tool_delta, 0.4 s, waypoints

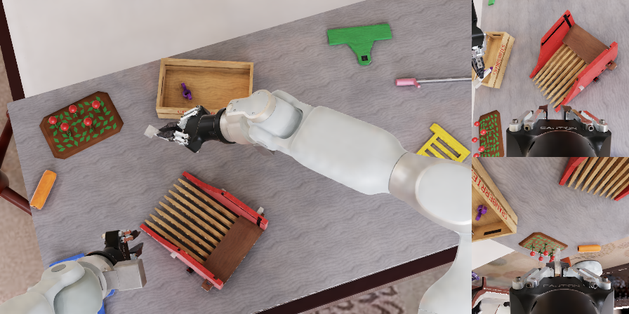R -152 1208 469, -76 63 17, -28 -8 -96, 10. L -187 1204 248, 21 86 47, 20 44 -88, 23. Camera 1458, 0 95 33, 100 0 0

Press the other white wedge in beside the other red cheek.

R435636532471473481490 L453472453520508550501
